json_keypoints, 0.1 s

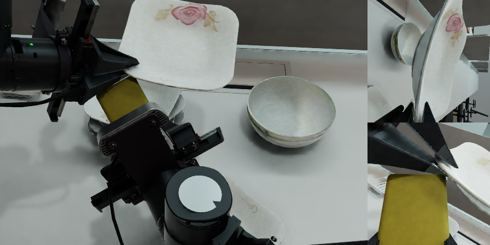R 328 61 212, 88 48 1, 46 -84 29, 47. L 376 77 271, 55 -73 -40, 11 -41 90, 9. Camera -25 -28 609, 67 5 -74, 8 -100 0
{"right": {"points": [222.3, 3.7, 211.3, 312.4, 89.3, 202.5, 343.0, 32.9, 222.0]}, "left": {"points": [310.9, 164.9, 319.4, 378.0, 70.9, 283.9, 374.8, 82.8, 257.9]}}

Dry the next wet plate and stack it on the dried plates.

{"right": {"points": [209.5, -39.4, 218.2, 294.9, 44.3, 203.3, 309.0, 28.1, 209.7]}, "left": {"points": [311.5, 156.1, 301.4, 388.0, 69.6, 267.1, 389.3, 79.8, 250.0]}}
